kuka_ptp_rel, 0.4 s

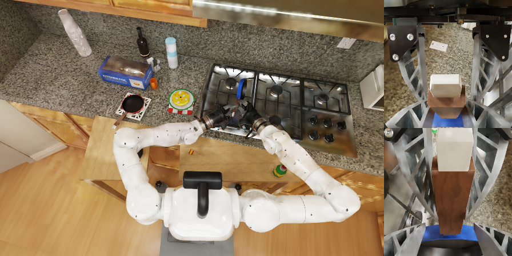R joints -149 3 135 -120 -10 4 1, 541 -205 162, 85 47 -25, 18 19 96, 50. L joints 5 -60 23 -95 -7 1 30, 524 -177 162, 50 -86 7, -17 -18 -97, 22. Camera -111 20 1102, 47 3 -88, 3 -100 -1

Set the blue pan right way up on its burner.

R: PTP_REL {A1 -0.81, A2 3.25, A3 -0.32, A4 1.70, A5 1.56, A6 0.93, A7 -2.00}
R: GRIP(49.8)
L: GRIP(0.0)
